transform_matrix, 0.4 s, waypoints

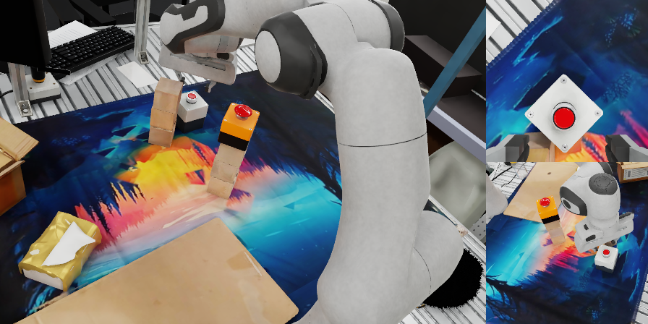R 686 -99 146, 0 -1 -100, -67 -74 1, 59. Camera -73 446 789, 50 -54 -68, -55 -80 23
matrix: 0.740 -0.672 -0.005 0.686 -0.672 -0.740 -0.014 -0.099 0.006 0.013 -1.000 0.146; gripper: 0.059

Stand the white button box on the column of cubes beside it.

matrix: 0.758 -0.652 -0.004 0.696 -0.652 -0.758 0.006 -0.103 -0.007 -0.002 -1.000 0.127; gripper: 0.058
